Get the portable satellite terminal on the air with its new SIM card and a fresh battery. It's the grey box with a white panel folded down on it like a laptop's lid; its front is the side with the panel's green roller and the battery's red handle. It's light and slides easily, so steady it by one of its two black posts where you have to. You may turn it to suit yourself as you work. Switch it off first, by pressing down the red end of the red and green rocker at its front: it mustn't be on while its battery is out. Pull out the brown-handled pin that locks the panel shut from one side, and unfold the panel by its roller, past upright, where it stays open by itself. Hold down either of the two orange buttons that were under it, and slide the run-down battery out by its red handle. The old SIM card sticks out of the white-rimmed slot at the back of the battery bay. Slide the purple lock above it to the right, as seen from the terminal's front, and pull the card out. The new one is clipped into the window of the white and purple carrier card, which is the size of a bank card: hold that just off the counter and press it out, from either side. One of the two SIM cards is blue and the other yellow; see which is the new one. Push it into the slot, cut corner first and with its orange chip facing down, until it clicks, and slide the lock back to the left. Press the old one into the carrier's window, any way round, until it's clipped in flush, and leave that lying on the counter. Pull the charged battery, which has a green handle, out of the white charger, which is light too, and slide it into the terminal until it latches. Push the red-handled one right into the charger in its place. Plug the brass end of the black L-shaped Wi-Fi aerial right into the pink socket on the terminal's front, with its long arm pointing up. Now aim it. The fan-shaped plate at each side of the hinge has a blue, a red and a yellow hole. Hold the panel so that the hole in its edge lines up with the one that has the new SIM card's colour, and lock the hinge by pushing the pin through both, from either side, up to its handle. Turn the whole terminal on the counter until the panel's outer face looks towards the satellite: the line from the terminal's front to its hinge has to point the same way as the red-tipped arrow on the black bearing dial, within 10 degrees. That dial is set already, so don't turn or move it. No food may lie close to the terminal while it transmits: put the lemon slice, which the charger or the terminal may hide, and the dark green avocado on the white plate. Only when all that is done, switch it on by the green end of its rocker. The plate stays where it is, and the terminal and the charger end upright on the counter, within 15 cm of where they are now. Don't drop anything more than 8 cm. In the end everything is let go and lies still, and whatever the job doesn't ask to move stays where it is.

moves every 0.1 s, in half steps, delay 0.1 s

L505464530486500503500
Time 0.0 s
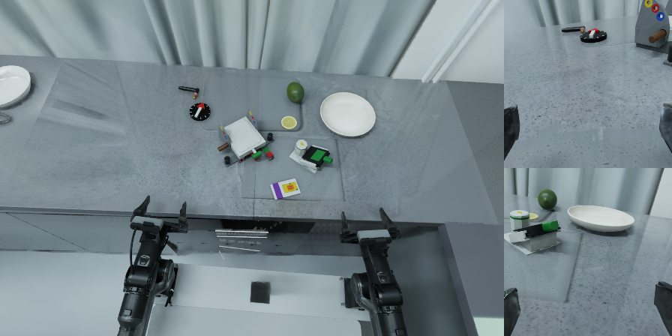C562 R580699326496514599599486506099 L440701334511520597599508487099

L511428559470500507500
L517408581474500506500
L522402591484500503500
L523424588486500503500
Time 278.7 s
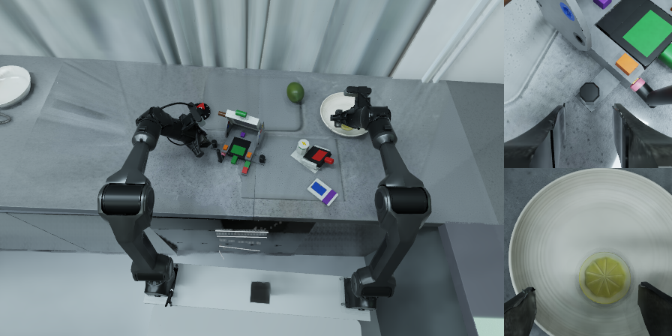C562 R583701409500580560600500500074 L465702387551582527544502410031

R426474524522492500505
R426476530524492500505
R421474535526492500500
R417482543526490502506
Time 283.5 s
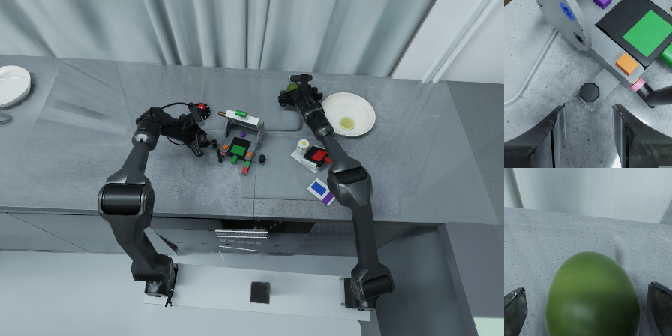C562 R541708447488550586599500514088 L465702387551582527544502410031

R506508501
R506504499
R506504499
R506504499
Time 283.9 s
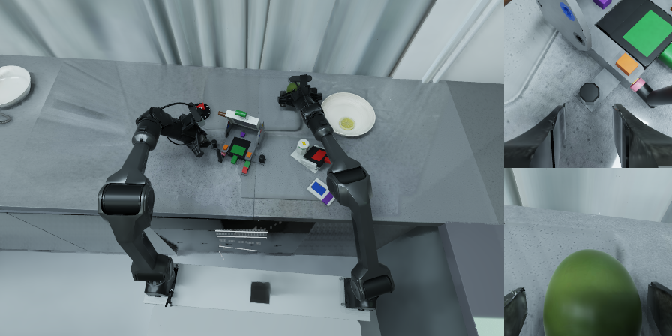C562 R541709447488550586599500514088 L465702387551582527544502410031

R506504499
R504504500
hold
hold
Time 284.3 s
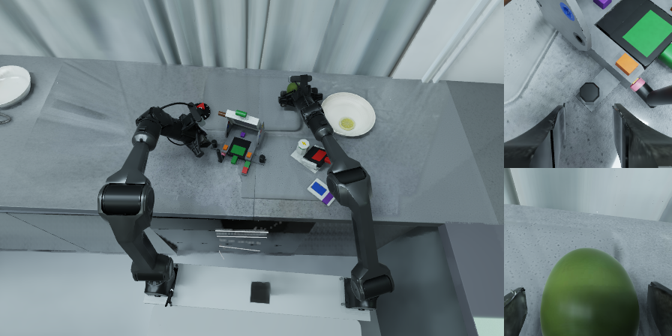C562 R541709447488550586599499514088 L465702387551582527544502410031

hold
R502502500500500500495
R500504500500500500495
R500504500500500500490
R500504500500500500490
R500504500500500500490
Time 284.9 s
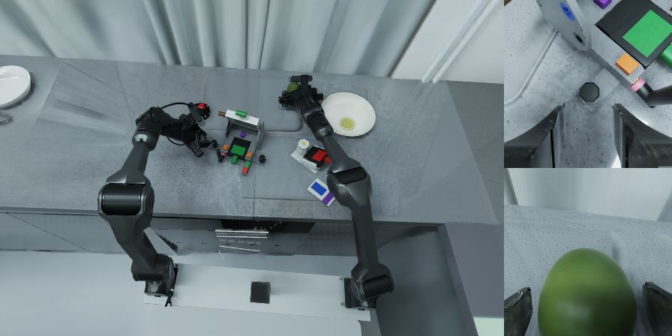C562 R542709447489550586599499513078 L465702387551582527544502410031

R498502500500500500490
R498502500500500500490
R498500500500500502490
R498498500500500502490
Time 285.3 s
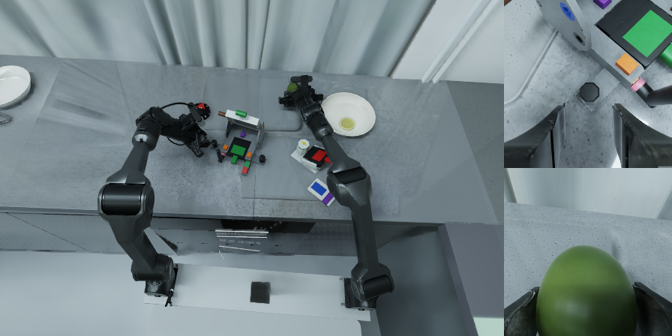C562 R542710447489551586599499513064 L465702387551582527544502410031

R498498500502500500490
R498498500500500500490
R498498500500500500495
R498498500500498500495
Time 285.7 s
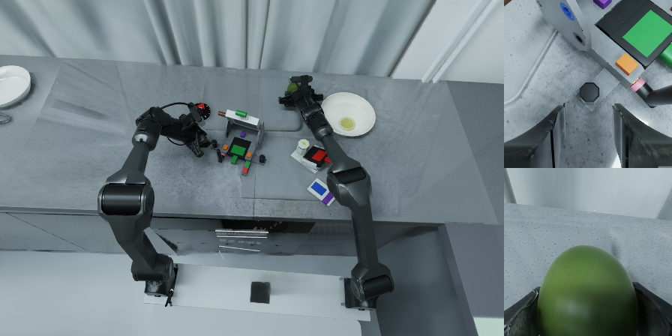C562 R542710447489550586599499513061 L465702387551582527544502410031

R498498500500498500495
R500482496502500502505
R501466490
R514448473
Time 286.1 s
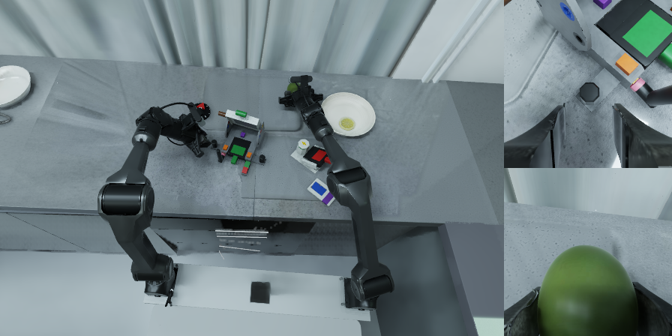C562 R542710447489550586599499514061 L465702387551582527544502410031

R525428458
R540418446502502500500
R551414443502504502500
R568438454500506500500
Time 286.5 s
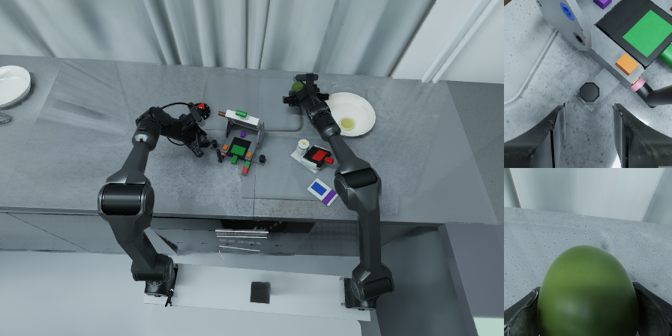C562 R546701440490552585599499513061 L465702387551582527544502410031

R579466465496506500500
R574488478496506500500
R577508485494506501500
R580516491492506501500
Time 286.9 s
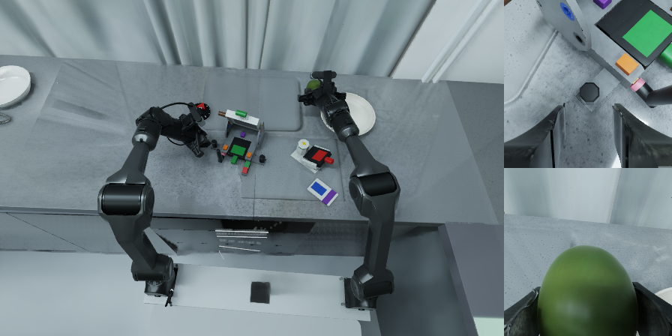C562 R558695434493553584600499509061 L465702387551582527544502410031

R584518493492506499500
R560512495496504500500
R560516495494504501500
R564522495494504501500
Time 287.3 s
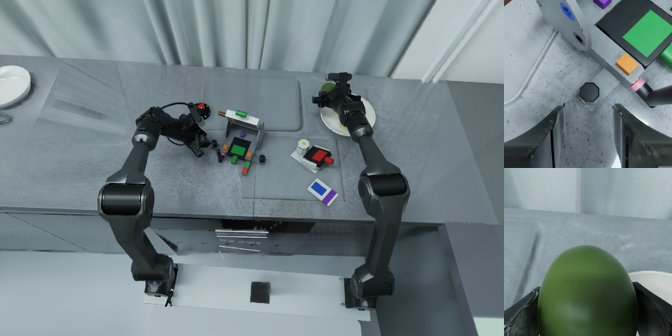C562 R570697434496556583600499506061 L465702387551582527544502410031

R568522496494506501500
R566530496492506501500
R556530497492506501500
R546534496492504503500
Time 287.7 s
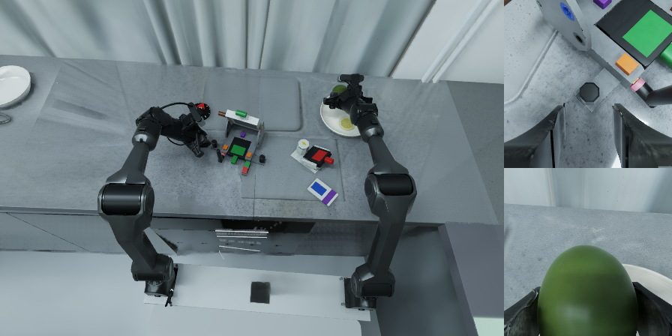C562 R581698433498558582600498503061 L465702387551582527544502410031

R534536497492502503500
R520544498494502502500
R510546499494502502500
R502544500
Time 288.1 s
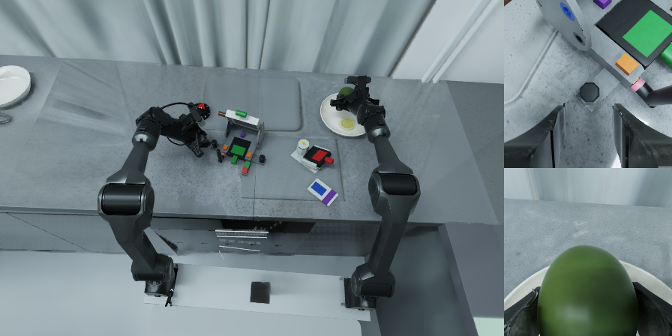C562 R586701433500559581600498502061 L465702387551582527544502410031

R500540502
R500536502
R500530502
R500530502
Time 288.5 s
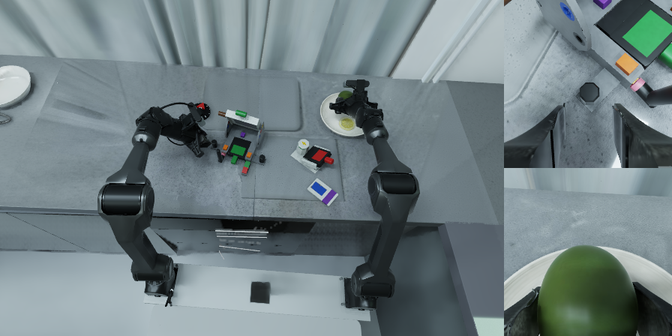C562 R586705432500560580600498502061 L465702387551582527544502410031

R500530502
R500526502
R500522502
R500520502
